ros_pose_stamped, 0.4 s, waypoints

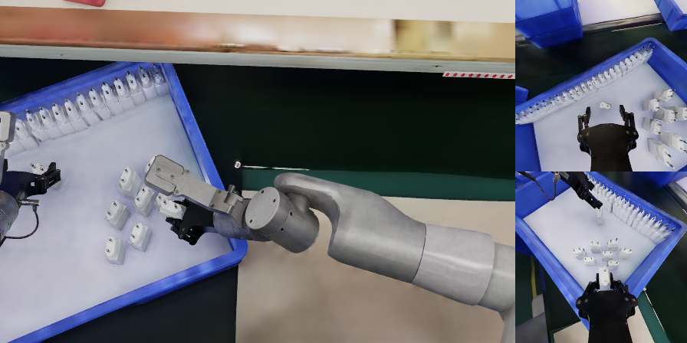R 372 152 121, 21 64 -74, 95 -32 0, 21. L 435 401 129, 67 6 -74, -1 -100 -9, 70. Camera 120 17 1102, 32 1 -95, 3 -100 0
right_pose: {position: {x: 0.3716, y: 0.1522, z: 0.1208}, orientation: {x: -0.758, y: -0.543, z: -0.292, w: 0.211}}
right_gripper: {position: 0.0211}
left_pose: {position: {x: 0.4351, y: 0.4009, z: 0.1294}, orientation: {x: -0.932, y: 0.023, z: -0.359, w: 0.040}}
left_gripper: {position: 0.0700}

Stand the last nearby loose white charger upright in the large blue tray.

right_pose: {position: {x: 0.3663, y: 0.1620, z: 0.0608}, orientation: {x: -0.755, y: -0.549, z: -0.290, w: 0.211}}
right_gripper: {position: 0.0000}
left_pose: {position: {x: 0.4353, y: 0.4008, z: 0.1295}, orientation: {x: -0.933, y: 0.023, z: -0.357, w: 0.041}}
left_gripper: {position: 0.0706}
